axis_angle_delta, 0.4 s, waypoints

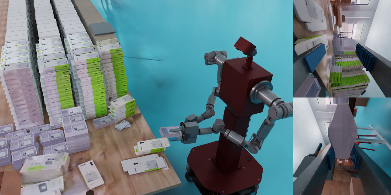R 403 -59 3, 92 39 9, 10 -1 -99, 27. L 525 72 116, 99 -14 4, -4 1 100, 63. Base. Head 0 54. Camera 1154 1298 1339, -29 -77 -56, -94 35 0

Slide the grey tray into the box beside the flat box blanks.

right position: -0.3 0.3 -0.4; gripper: 2.2
left position: -0.1 0.0 0.0; rotation: -0.55 -0.15 0.82 0.3; gripper: 6.4
base: 0.0 0.1 0.0
head: 0.0 -0.2
